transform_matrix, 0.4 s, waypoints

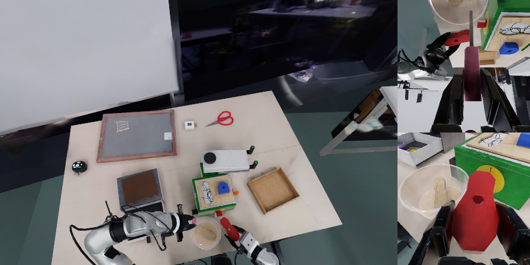R 195 -134 77, 60 71 -36, 76 -65 -1, 42. L 205 11 221, 16 -61 -77, 97 26 0, 17. Camera 73 -4 1067, 50 1 -87, 3 -100 1
right matrix: 0.238 0.763 0.602 0.195 0.268 -0.647 0.714 -0.134 0.934 -0.009 -0.358 0.077; gripper: 0.042
left matrix: -0.203 0.966 0.160 0.205 0.747 0.259 -0.612 0.011 -0.633 -0.005 -0.774 0.221; gripper: 0.017

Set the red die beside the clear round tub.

right matrix: 0.252 0.745 0.618 0.193 0.279 -0.667 0.691 -0.138 0.927 -0.002 -0.375 0.037; gripper: 0.026
left matrix: -0.205 0.966 0.161 0.205 0.746 0.260 -0.613 0.011 -0.633 -0.005 -0.774 0.221; gripper: 0.000
